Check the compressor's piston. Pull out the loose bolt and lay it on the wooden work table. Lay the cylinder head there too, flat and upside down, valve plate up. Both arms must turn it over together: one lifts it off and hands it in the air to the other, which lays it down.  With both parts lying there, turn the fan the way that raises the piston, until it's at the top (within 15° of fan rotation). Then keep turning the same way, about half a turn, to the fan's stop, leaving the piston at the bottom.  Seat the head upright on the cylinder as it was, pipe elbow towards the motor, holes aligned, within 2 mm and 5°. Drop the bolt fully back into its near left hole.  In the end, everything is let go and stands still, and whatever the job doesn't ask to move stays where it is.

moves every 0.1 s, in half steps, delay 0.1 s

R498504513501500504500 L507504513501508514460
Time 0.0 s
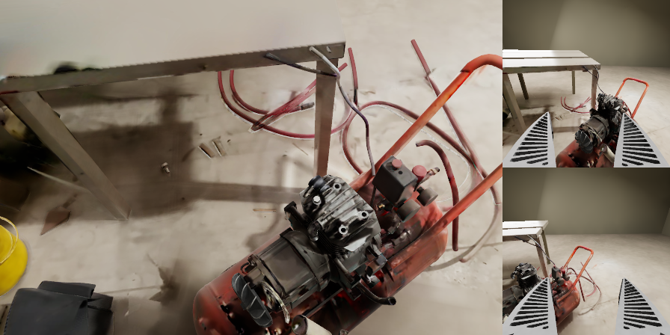C559 R597624229518533593598502480119e547578075 L472626253519536592598498480119e436574095

R497506525501502506500 L511508524500516531460
R494512552502502512500 L521510545502530551460
R492516573504502518500 L528514560505542564460
R491516587504504520500 L536512566507548568460
R491514589504504520500 L536508568509550566477
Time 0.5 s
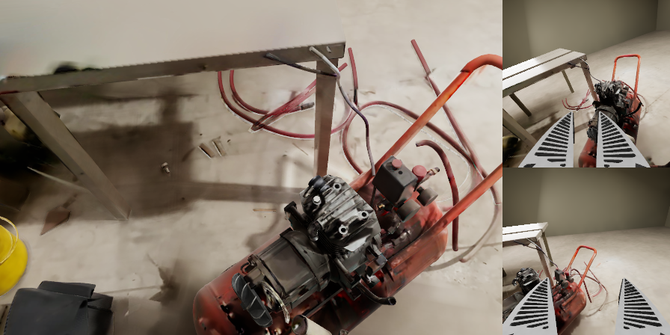C559 R596627240516535592597511479119e547592084 L476631261525544586584535458034e420585111

R491512589504504520500e510590594 L534512569511550565492
R491512589504504520500e509578596 L532512569513552565500
R489512590504502518500 L533514565513554565500
R489514590504502520500 L528514568515556564500
R487514588504504520500 L530512567516558562500
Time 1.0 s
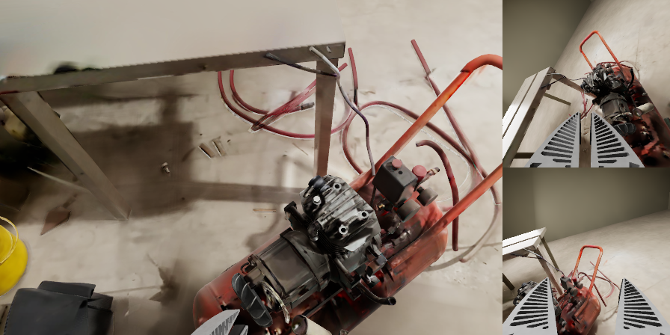C559 R593633264512535593592530476119e548612108 L485637278535555575519575436017e395579157

R486514584504504520500 L530512567518558560500
R477514578502504520500e505526575 L527514566518560558500
R474518574502504520500e509522564 L527516566519562555500
R469520567502502518500 L528514568521564553500e522422602
R466516564504504518500 L525506573523564553500e523476583
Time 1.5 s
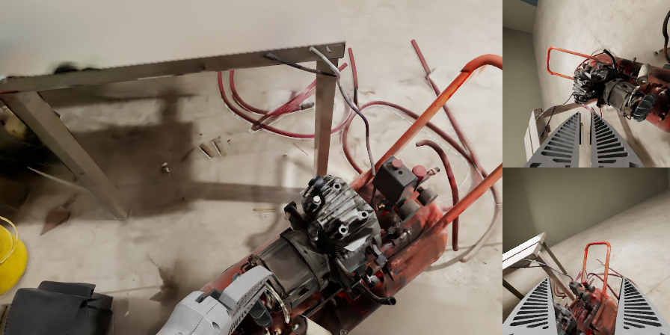C559 R588639280510536593586544473119e547618126 L492644290543565563456576452017e393561186

R456516558504504520500 L524484589530566549500
R453520552502504520500e504506530 L532476598532572547500
R448522547502504518500e512508520 L534480601534576546500e543568581
R451524540501502514500 L540484596533578544500e556558595
R442526534501502516500 L543500583531580543500e566534605
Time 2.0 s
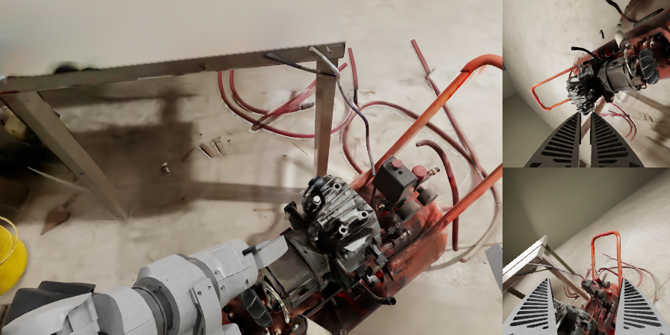C559 R577645293507537593577558472119e545619134 L497649305548571551416554504017e400564203

R435524531502504518500 L543496581530580539500e572508608
R429528524502506518500e498500502 L542488577529574531500
R427528521502504518500e507504496 L543492571526572527500
R432534518499504515500 L538500570528572527500e574452587
R426532517499504516500 L537500574529574525500e582450584
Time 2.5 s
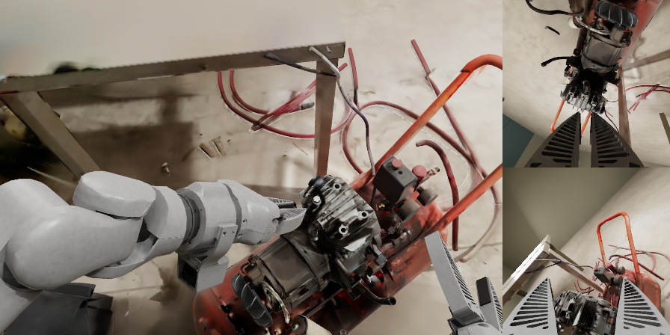C559 R557653300503537593565570470119e541618136 L505655322553578534430518569017e417566226

R424528517501504516500e492496510 L538504568526562519500e581464570
R422528518501504516500e502502510 L538512558521548514500e578480556
R432532518499504515500 L539520541513524504500
R430530518499504516500 L536538526506508499500
R442516516501502514500 L524542509
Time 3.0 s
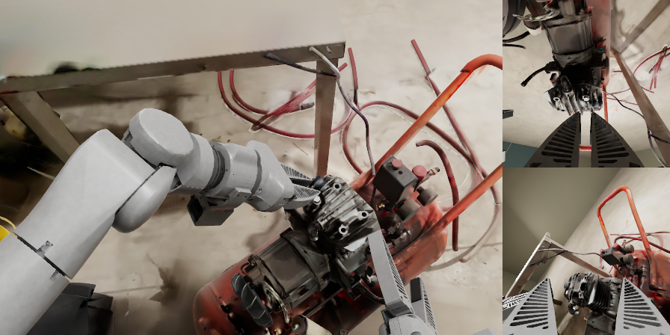C559 R539661303501538592555577467119e538616139 L512661333555579527456500590017e431562238

R459508510502502508500e514510511 L519536502
R479500508e524514506 L510520500
R505502505 L505508497
R502498502
hold
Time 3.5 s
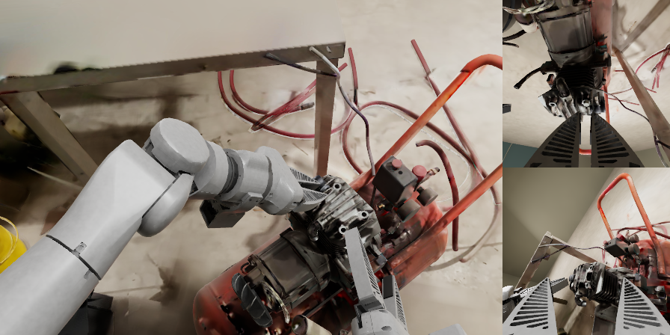C559 R532663305501537593550580467119e538616141 L515667334556579527456500590017e436564239

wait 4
L498504500
L498508500
L496514501
L498516500
L498512500
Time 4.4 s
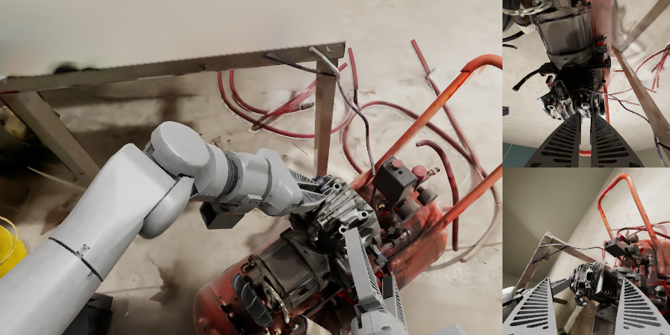C559 R532663305501537593550580467119e538616141 L514669334555579527456500590017e437565239

L500510500
L500510500
L500512498
L500512498
L500512498
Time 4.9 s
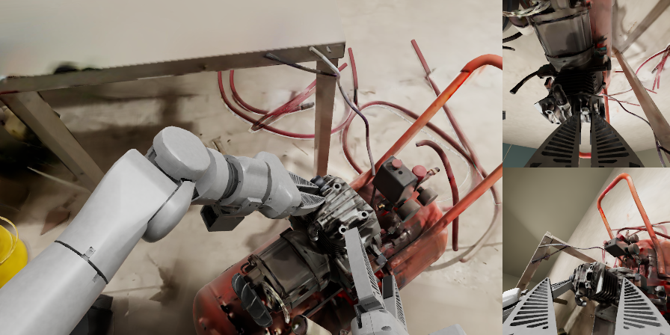C559 R532663305501537593550580467119e538616141 L514671334556579527456500590017e438566240

L500508498
L502506498
L502506498
L502506498498502500495
L502504498498502500495
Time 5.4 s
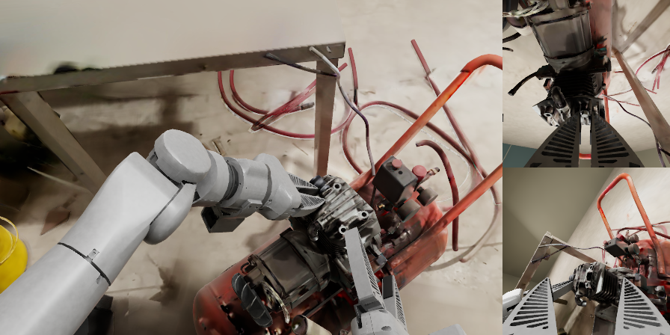C559 R532663305501537593550580467119e538616141 L514673334556579527457500590016e439567240

L502500498498500500494
L502500500500500500495
L500500500500500500495
L500500500500500500495
L500500500500500500495
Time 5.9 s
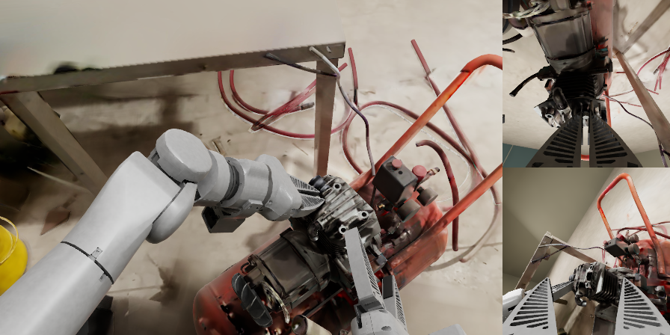C559 R532663305501537593550580467119e538616141 L514673334556579526457500590010e440567240

L500500500500500500506
hold
hold
hold
L500496500
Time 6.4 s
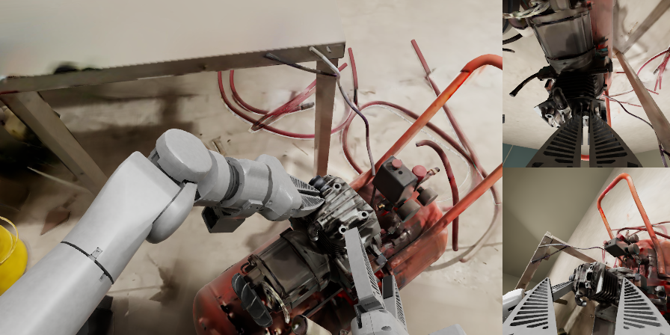C559 R532663305501537593550580467119e539617141 L514673334556579526457500590010e440566240

L502492500
Re529516500 L502486502
Re537518501 L504482501
R511502502 L502478502
L502476502
L502474502
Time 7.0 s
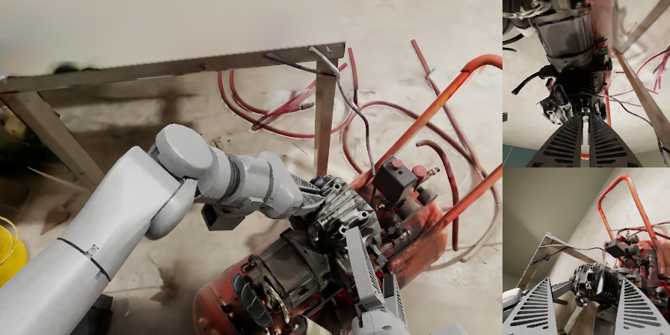C559 R532663305501537593550580467119e542618141 L514670334555579526458500591010e439565240

R500504498e535516503 L502474502
R498504500500500502460e537516503 L502474502
R511502502502502502460 L503474504
R498504498503500505460 L501474504
R497508496504500509460 L500474502
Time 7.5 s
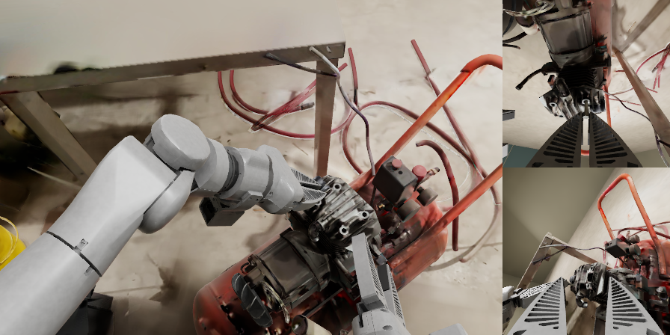C559 R532662305500536593549581469065e546620141 L515665334555579526458500591010e436563240

R504516497504502511463 L500470502
R505516497506504511486 L500466502
R503516495506504511500e522508498 L501448504500496498500
R505516495507502513500e524510499 L501432504
R506512499508502511500 L483436516491476496500
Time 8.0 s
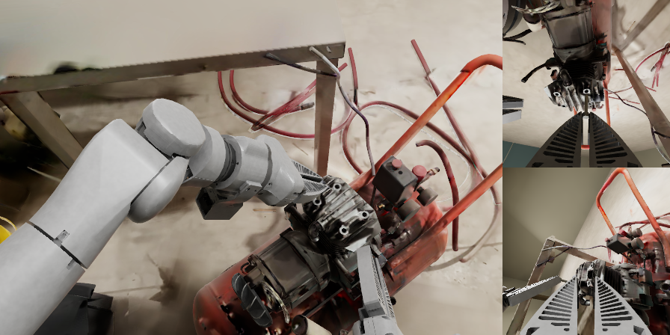C559 R531665305498531595541587473027e546620141 L515657334555579526457501590010e434560239

R508516500506502511500 L468446525482456491500
R507518496506502511500 L454466527475440487500
R509518496506502511500 L448478527470430483500
R507518496504502511500 L443494522468428482500
R507518496504502511500 L449498518467428480500
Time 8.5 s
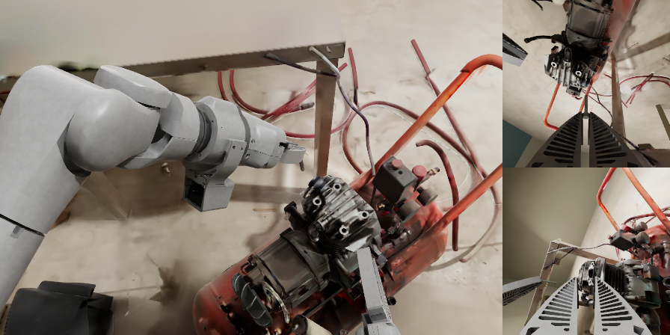C559 R531667305495523597531593480027e547620141 L503643344548578540418525551010e431561237

R510518498507502513500e520508506 L450502516469428476500
R512518498506504511500e520508508 L452502516470426473500
R510514500506502509500 L448502516469420469500e493560475
R508514500506500511500 L445496521470414463500e490562469
R510516500506500511500 L427490531472408461500e491570463
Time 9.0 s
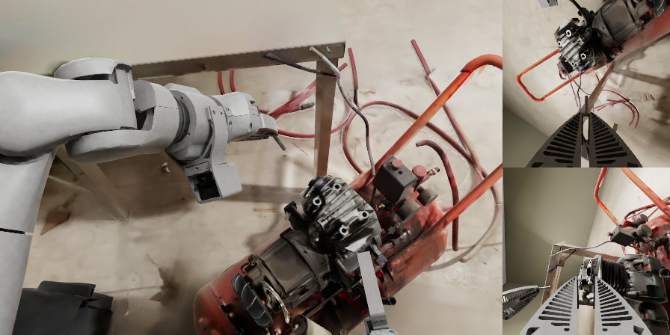C559 R531669305494517598522596485027e548621142 L494639350540577549412547497010e431572234

R508518500504500511500 L430494526474410460500e501572465
R508516500504502511500 L447496523480422461500
R508516500506502509500 L454486527486428460500
R509516502506500509500 L455486529489428457500
R511518504504500511500e520506518 L453484532491428457500
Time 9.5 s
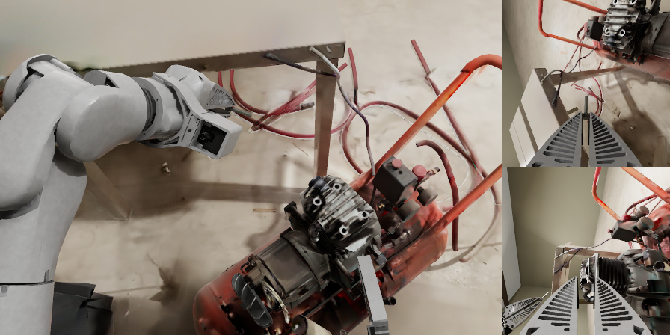C559 R531672304492509599511599492027e548621146 L475633360525575562467567433010e434587228

R511516504504500509500 L453484530491430457500e524522497
R513514504503500505500 L455480531493430454500e525510505
R513516506503500505500 L448476535498430451500
R516516507503500505500 L448472537500430451500
R514516509501500506500 L452474534502432451500
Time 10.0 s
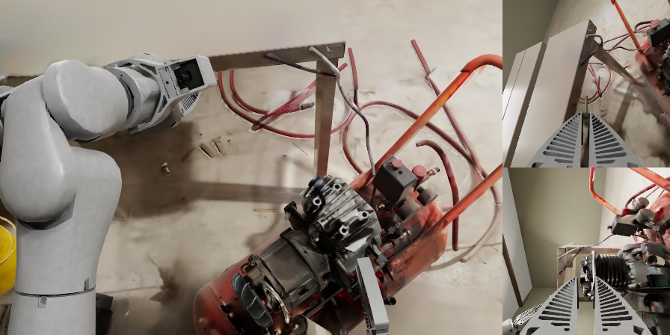C559 R530675304490504599502600497027e549621150 L461629368512570571540561432010e442592228

R514514511501502504500 L456472535504434448500
R515512513 L454476534506436446500e545484524
R515512513500502500500 L456474535508436445500e546478526
R517512515 L452474534509436445500
R516514517 L460474534511440445500
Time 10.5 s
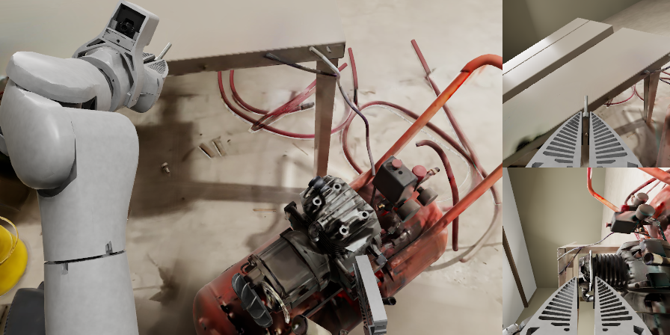C559 R530676306489502599500600498027e549620155 L447623376500563578589535472010e453590232

R516512519 L474484536511450451500
R518510519e517500523 L483492536512460457500
R520510516e518502521 L493512538509476472500
R525510513 L500530539504490487500
R522510510 L500532533
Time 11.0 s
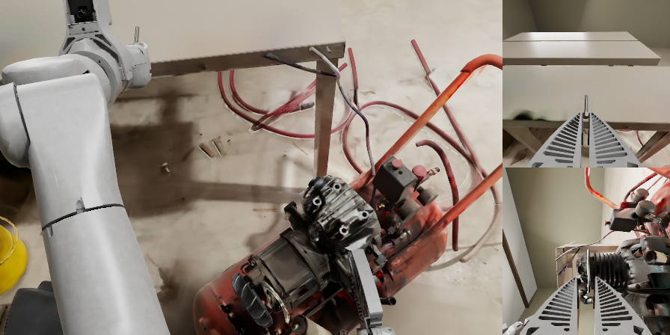C559 R529678310489502599499600498027e549619160 L440626386492558581600501509010e462584237

R520510508 L494526524
R520508506 L494512513
R521506504 L495502505
R521506504 L496496503
R521508502 L496498501
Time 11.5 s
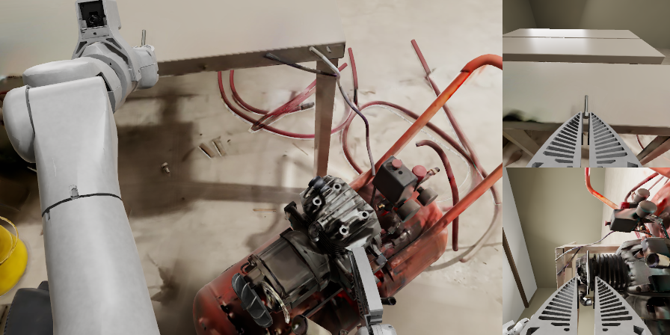C559 R529678310489502599499600498027e549619162 L440629389492558581600501509010e459581238

R521510502
R515506503
R509504502
R504502501
hold
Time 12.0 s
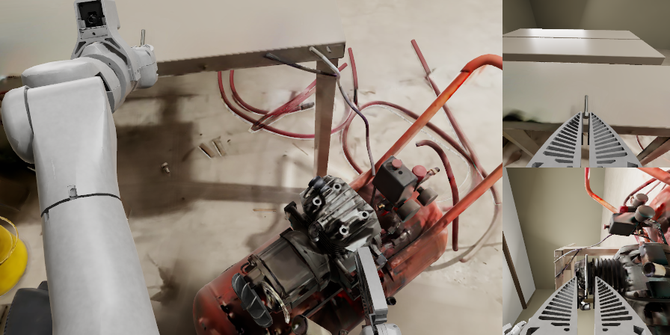C559 R531679311490503599500600497027e550619162 L439629389492558581600500510010e459581238

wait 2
R499502506 L499504504
R498502511 L499508506
R496496519502498502500 L502512512
R498494521 L501514514
R496494521 L500510512502500500500
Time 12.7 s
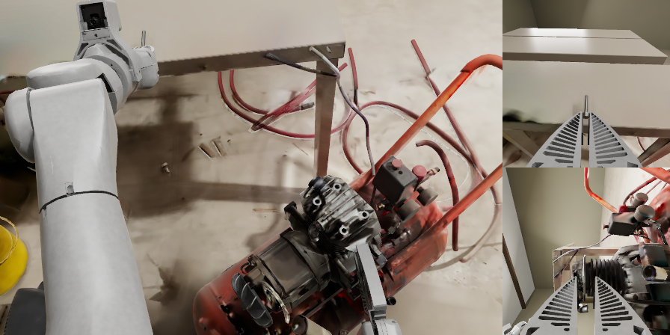C559 R531680313489503599501600497027e550618166 L439632391492558581599500510010e457579239

R498494513 L499504506e494498501
R498494509e505500507 L501506504
R500496508 L501510504
R504496509 L501510506
R502496510 L501508506
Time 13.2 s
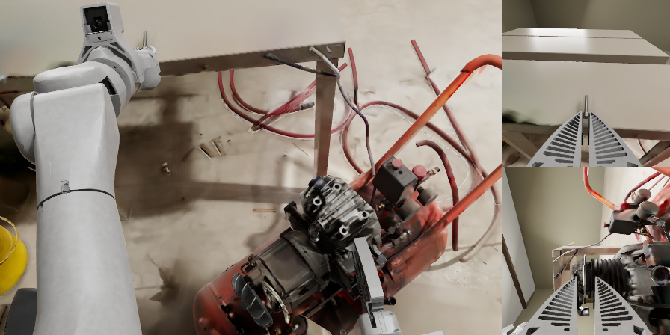C559 R531680316489503599500600497027e550617170 L439634392491557582599500510010e455578240

R499496506 L501504504
R499494504 L502504502
R498496500 L502506500
R498496500500498502472 L502504500
R498496500500498500472e505504493 L502504498
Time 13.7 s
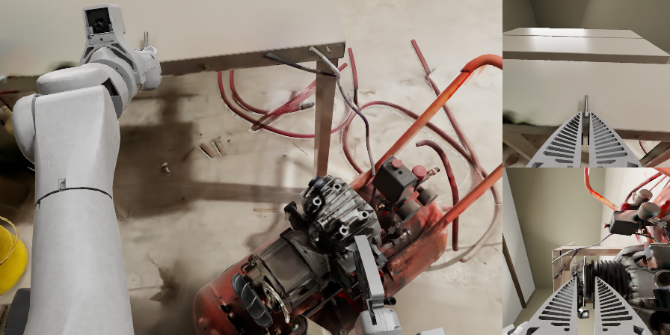C559 R531679316489502599500600498018e550616172 L439634393492557582599500510010e454576240

R498500498500500500492 L502504498
L504506497
L506506499
L506506499
L500498500500500502521
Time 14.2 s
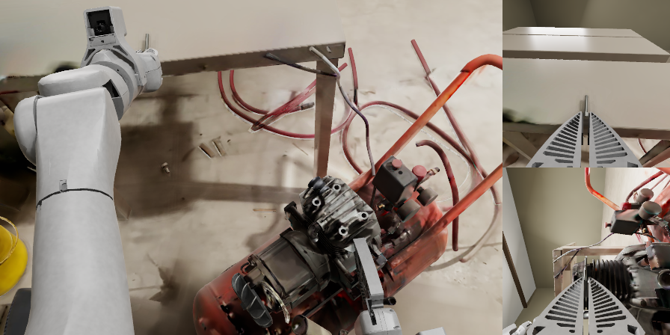C559 R531679316489502599500600498004e550616172 L439635392492557582599500510010e454577240

L498498500500500502521
L502502500500500500513
L500502500
hold
hold
